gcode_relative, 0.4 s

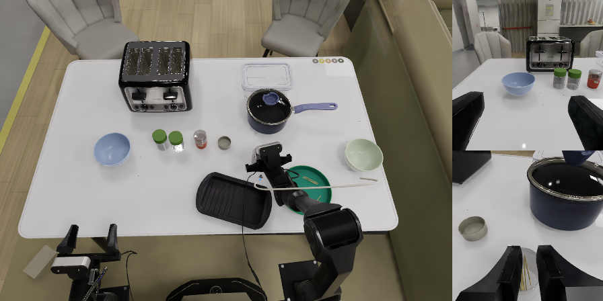R 448 -202 87, 87 17 -46, 20 -98 1, 13. L 186 296 185, 100 -1 -7, -1 -100 -5, 82. Camera 5 -46 975, 45 -3 -89, -6 -100 1

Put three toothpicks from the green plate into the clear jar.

T1 G91 G1 X-8.5 Y-12.3 Z17.1 A-12.0 B9.5 C3.8 S13.4
